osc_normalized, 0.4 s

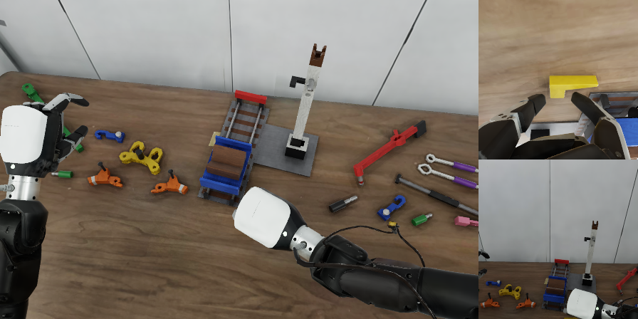R 426 -53 22, 51 -4 -86, 15 99 4, 30, tips -9 130 178, -6 181 173, -12 129 110, -34 125 105, -51 127 109. L 531 296 176, 67 -45 -59, 62 -9 78, 38, tips 54 126 171, 50 185 164, 41 132 105, 62 128 97, 78 128 96. Camera 170 -50 759, 46 6 -88, 12 -99 -1

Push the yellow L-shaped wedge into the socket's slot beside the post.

[0.005, -0.007, -0.063, 0.006, 0.011, -0.011, 0.32, 0.000, 0.000, 0.000, 0.000, 0.000, 0.000, 0.000, 0.000, 0.000, 0.000, 0.000, 0.000, 0.000, 0.000, 0.000, 0.000, 0.000, 0.000, 0.000, 0.000, 0.000, 0.17, 0.000, 0.000, 0.000, 0.000, 0.000, 0.000, 0.000, 0.000, 0.000, 0.000, 0.000, 0.000, 0.000, 0.000, 0.000]
